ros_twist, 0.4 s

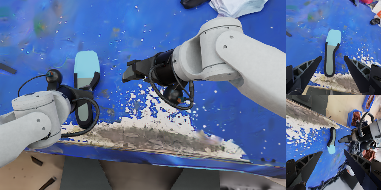R 371 23 245, 6 62 -78, -21 78 60, 70. L 369 197 132, 52 -4 -85, 18 -97 15, 70. Camera 110 -10 927, 31 2 -95, 6 -100 0

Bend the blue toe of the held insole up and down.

finished: true
